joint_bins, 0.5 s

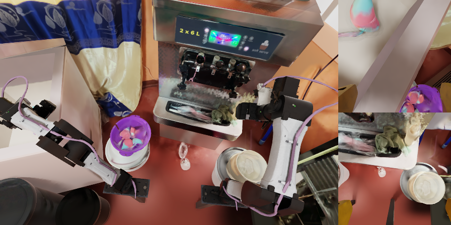R joints -13 76 97 -82 -5 -11, 272 -277 314, 49 -1 -87, -1 -100 1, 94. L joints 68 111 99 -48 26 1, 247 646 188, 58 26 -77, 74 -56 36, 88. Camera -118 39 890, 53 3 -85, 9 -100 2

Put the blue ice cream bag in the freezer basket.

128 128 128 128 128 128 255 100 100 100 124 103 100 239
